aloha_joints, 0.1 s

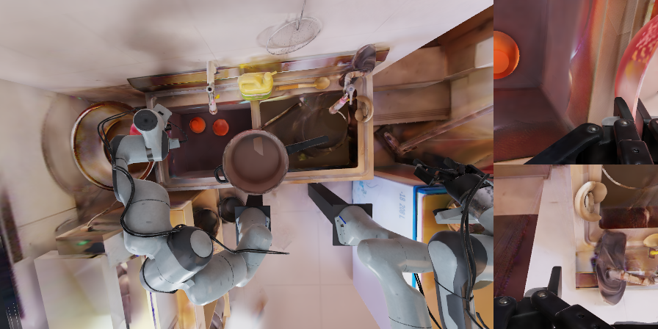R joints -3 -62 -8 -160 -3 127 -8, 351 -324 671, 47 1 -88, 1 100 2, 88. L joints 60 28 -26 -110 50 138 -9, 509 703 409, -3 40 -92, -15 91 40, 7. Camera 436 202 1314, -12 8 -99, -5 -100 -8
[1.051, 0.493, -0.457, -1.919, 0.865, 2.410, -0.164, 0.08, -0.057, -1.076, -0.138, -2.801, -0.059, 2.213, -0.140, 1.00]

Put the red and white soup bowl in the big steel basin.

[1.085, 0.537, -0.434, -1.866, 0.908, 2.480, -0.055, 0.00, -0.057, -1.076, -0.138, -2.801, -0.059, 2.213, -0.140, 1.00]
